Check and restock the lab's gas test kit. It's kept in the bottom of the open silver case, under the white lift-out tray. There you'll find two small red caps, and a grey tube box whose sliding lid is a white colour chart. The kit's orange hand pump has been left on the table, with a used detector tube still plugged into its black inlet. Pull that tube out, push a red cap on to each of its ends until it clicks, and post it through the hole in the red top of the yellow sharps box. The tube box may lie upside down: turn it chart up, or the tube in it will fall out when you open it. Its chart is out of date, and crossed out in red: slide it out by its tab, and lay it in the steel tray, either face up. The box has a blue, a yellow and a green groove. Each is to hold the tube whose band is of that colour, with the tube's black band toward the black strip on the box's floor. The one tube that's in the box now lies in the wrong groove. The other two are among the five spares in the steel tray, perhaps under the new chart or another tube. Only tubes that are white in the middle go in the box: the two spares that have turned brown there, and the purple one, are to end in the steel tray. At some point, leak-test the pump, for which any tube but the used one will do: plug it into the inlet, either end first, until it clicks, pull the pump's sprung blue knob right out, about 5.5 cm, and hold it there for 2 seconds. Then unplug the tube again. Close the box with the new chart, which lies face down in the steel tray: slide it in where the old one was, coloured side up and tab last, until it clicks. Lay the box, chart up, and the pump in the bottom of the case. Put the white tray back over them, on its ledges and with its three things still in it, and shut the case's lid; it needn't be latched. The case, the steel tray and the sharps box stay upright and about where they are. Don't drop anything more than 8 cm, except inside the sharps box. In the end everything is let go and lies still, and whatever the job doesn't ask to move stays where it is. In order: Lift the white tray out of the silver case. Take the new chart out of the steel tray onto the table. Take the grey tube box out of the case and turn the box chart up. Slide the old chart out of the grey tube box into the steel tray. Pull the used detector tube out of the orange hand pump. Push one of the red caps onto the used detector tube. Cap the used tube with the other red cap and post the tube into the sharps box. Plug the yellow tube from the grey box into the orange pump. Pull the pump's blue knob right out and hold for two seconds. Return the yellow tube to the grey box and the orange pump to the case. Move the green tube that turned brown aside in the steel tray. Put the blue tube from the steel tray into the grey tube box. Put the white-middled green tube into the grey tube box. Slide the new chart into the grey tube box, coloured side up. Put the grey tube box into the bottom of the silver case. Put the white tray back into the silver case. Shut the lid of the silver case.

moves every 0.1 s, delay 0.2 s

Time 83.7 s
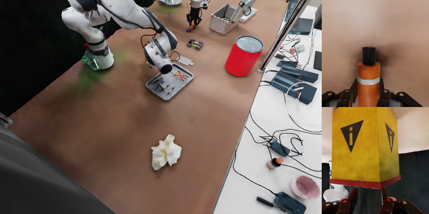C556 R487677508474521594404500473045e433565444 L569711602500600500577500436037e552556673

R520476499498494477500
R531502512496489459500
R537518522496485455500
R534516518496483456500
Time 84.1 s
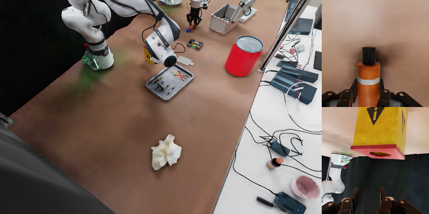C556 R495668506475532591412531465040e430559450 L569711602500600500577500436037e552556673

R536514513496481457500e510501507
R535515515495479458500e511501508
R535516517494475459500
R536514516494474460500
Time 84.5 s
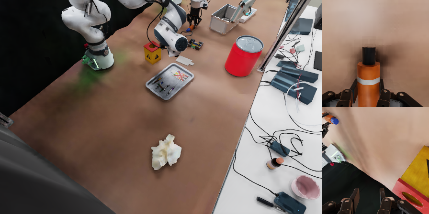C556 R510674513477553582461572443040e435560454 L569711602500600500577500436037e552556673

R536514514495472463500
R536515514494470464500
R537515515493467466500
R537514515492466468500
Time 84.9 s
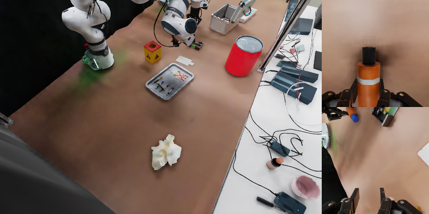C556 R525680520481571568531569435040e441562456 L569711602500600500577500436037e552556673

R537514515492464471500
R537516513492463472500
R538516514491462474500
R538515514490461476500
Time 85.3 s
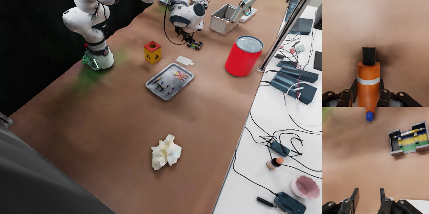C556 R539686527486586549586536463040e451568459 L569711602500600500577500436037e552556673

R538514514489459479500
R539514514489458481500
R539514513488457484500
R539514513487457486500
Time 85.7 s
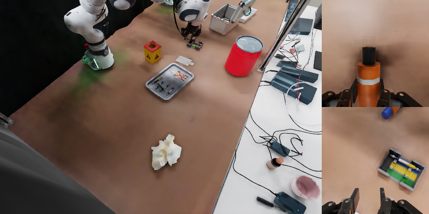C556 R555692533492595529598502520040e462577467 L569711602500600500577500436037e552556673

R538513514486457489500
R538513513486457491500
R530510509490468495500
R521506505493480498500
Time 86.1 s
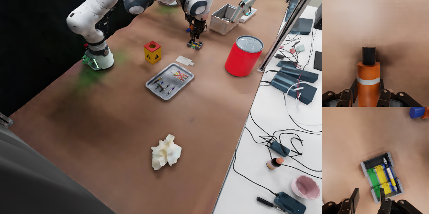C556 R569697540498600506564497577040e472587478 L569711602500600500577500436037e552556673

R510502499497491499500
R504500499
hold
hold
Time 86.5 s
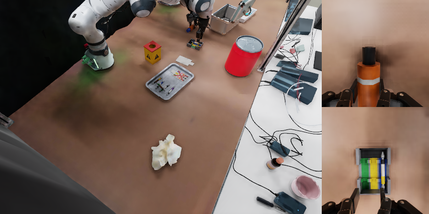C556 R575699541499600500550501587040e476593485 L569711602500600500577500436037e552556673

hold
hold
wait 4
R500501508500500500481
R500503516500500500481
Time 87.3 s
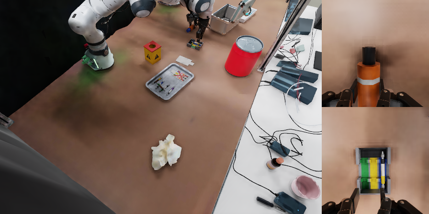C556 R575699541500600500550500587040e476594485 L569711602500600500577500436037e552556673

R497512525500500500483
R493520527500500500494
R494522516
R497517505
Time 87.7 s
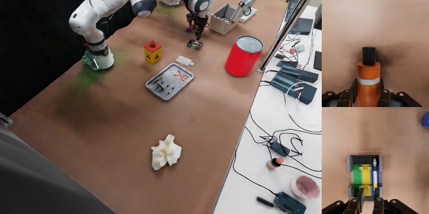C556 R573703550499600500550500587020e477595488 L569711602500600500577500436037e552556673

R500513498
R500513500
R500514501
R501513500
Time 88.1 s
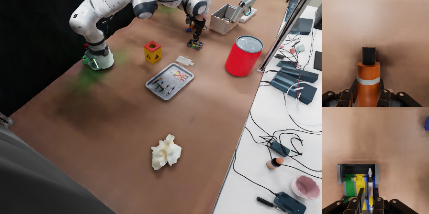C556 R571709551500600501550500587020e478598489 L569711602500600500577500436037e552556673

R502507500
R502502501
R501499501499500500479
R500500500499500500479
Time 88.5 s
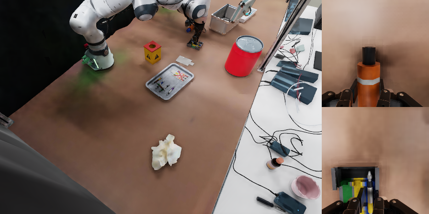C556 R571713551500600501550500587020e478600489 L569711602500600500577500436037e552556673

R501500499499500500481
R501500499500500500492
R501500500500500500492
R500501501500500500492
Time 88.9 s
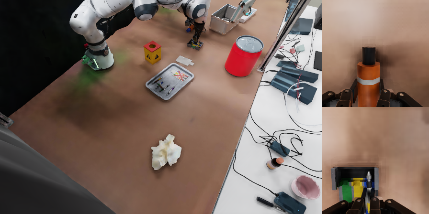C556 R572712551500600500550500587008e478600490 L569711602500600500577500436037e552556673

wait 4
R500491500 L500491500
R500482500 L500482500
R500469499 L500463494497506503490
R500464498501500500492 L500453490494513505490
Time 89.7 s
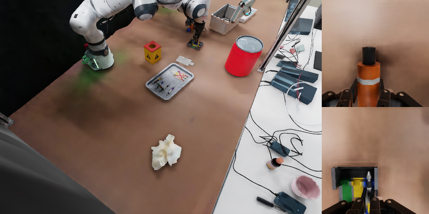C556 R572710551500600500550500587008e478598490 L569709602501600500577499436037e551554676

R512459491506503496492 L500462484489518508490
R510476491505503496492 L499481485489518507490
R515474486507503495492 L499491481488519508490
R508486498505502497492 L501490482489517507490
